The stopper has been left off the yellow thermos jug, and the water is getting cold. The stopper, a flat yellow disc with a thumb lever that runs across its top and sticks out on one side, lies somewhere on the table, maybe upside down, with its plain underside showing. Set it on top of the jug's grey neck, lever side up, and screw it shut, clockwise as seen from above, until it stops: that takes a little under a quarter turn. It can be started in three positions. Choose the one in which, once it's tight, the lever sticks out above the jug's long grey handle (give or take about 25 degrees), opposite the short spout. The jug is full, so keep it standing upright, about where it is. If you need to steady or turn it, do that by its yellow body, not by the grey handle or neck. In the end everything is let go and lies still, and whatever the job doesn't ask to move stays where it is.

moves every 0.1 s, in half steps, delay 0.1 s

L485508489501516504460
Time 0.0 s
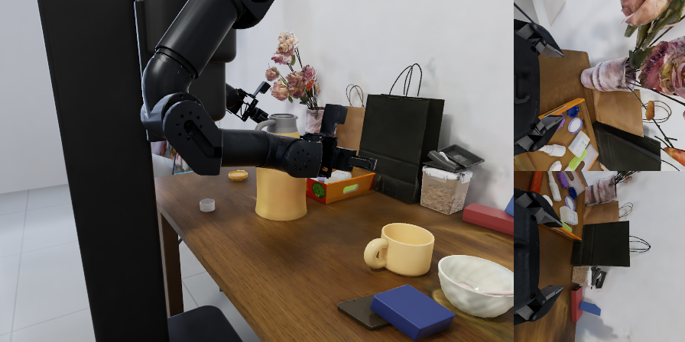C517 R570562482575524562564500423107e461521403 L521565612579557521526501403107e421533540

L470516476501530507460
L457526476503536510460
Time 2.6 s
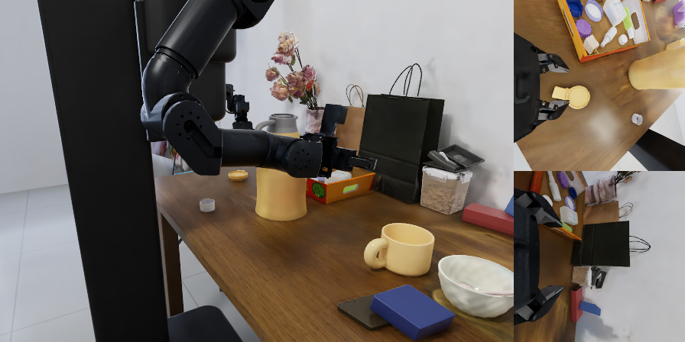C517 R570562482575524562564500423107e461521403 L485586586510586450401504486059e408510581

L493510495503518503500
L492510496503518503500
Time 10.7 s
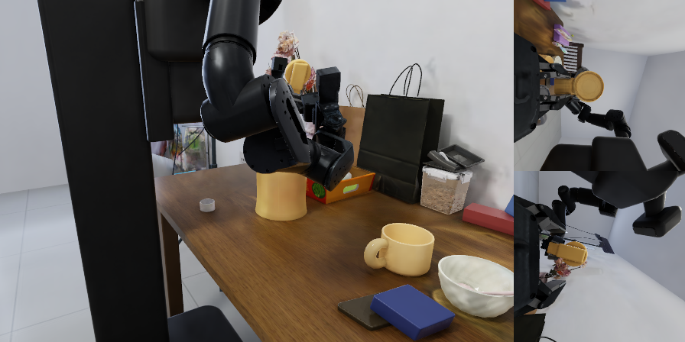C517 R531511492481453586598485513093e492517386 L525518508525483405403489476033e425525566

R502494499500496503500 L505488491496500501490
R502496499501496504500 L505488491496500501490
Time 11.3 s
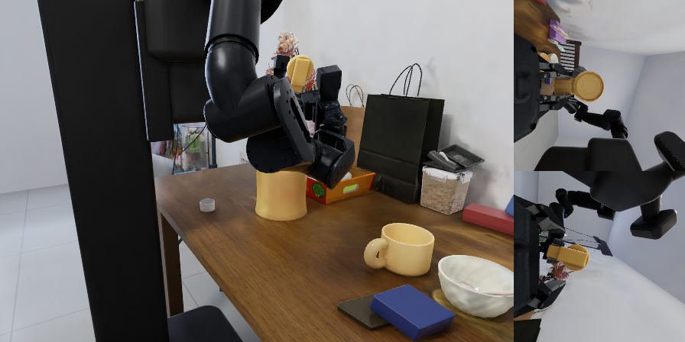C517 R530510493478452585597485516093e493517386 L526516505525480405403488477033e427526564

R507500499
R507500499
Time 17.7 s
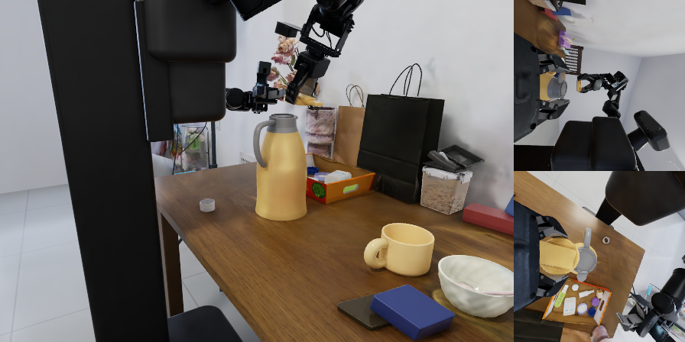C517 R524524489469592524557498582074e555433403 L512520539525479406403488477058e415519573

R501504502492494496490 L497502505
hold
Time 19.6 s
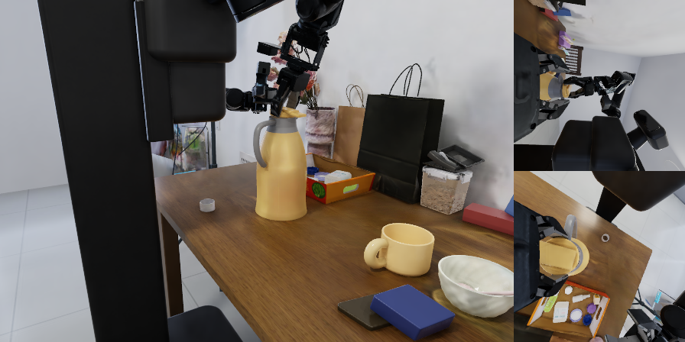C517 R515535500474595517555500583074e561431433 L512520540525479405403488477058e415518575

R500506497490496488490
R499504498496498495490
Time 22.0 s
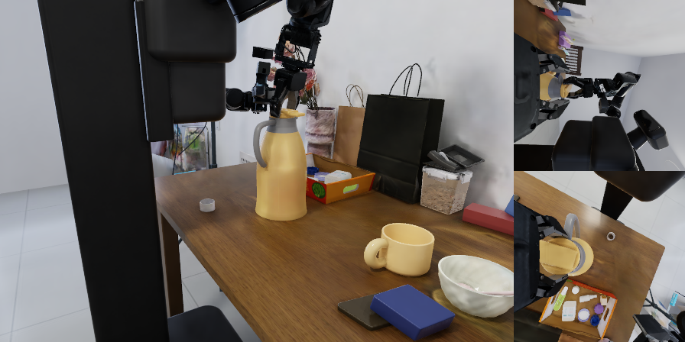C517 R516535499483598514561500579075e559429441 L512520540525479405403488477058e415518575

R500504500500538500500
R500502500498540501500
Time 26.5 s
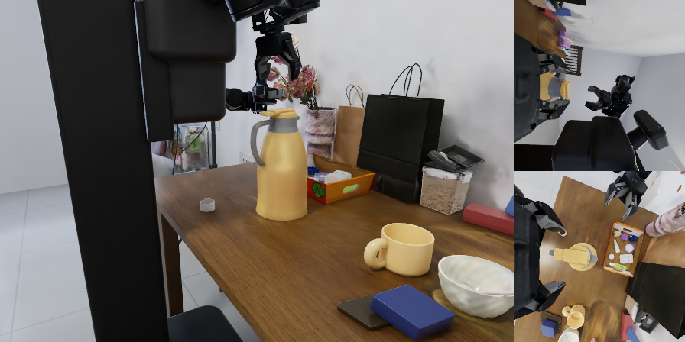C517 R513513496515598516573500432096e562435427 L512520540525479405403488477058e415518575

hold
hold
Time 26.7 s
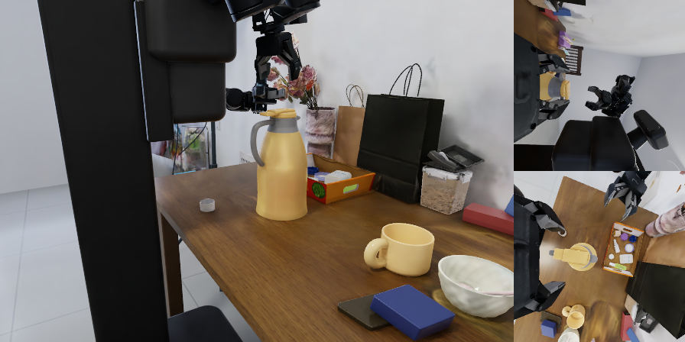C517 R513513496515597517573500432096e562435427 L512520540525479405403488477058e415518575

hold
hold
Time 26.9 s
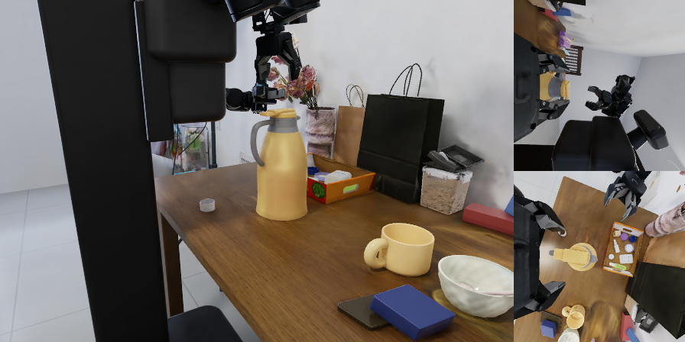C517 R513513496515597517573500432096e562435427 L512520540525479405403488477058e415518575

hold
hold
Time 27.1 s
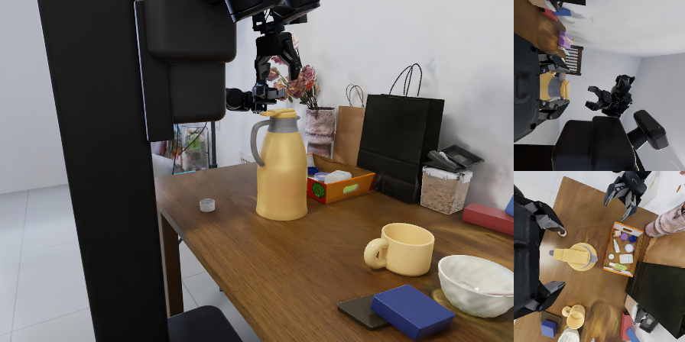C517 R513513496515597517573500432096e562435427 L512520540525479405403488477058e415518575

hold
hold
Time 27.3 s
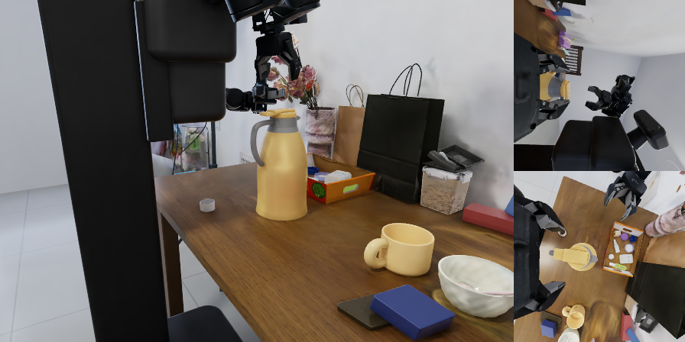C517 R513513496515597517573500432096e562435427 L512520540525479405403488477058e415518575

hold
hold
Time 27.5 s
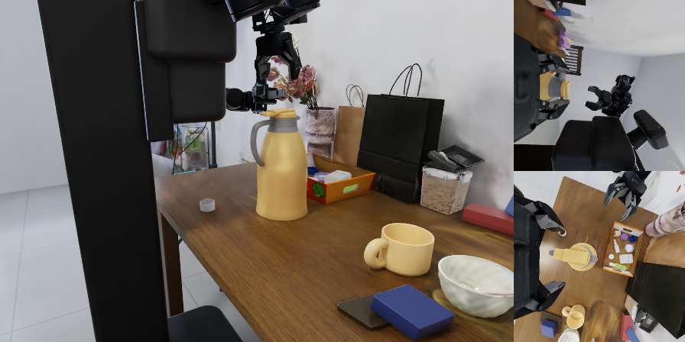C517 R513513496515597517573500432096e562435427 L512520540525479405403488477058e415518575

done
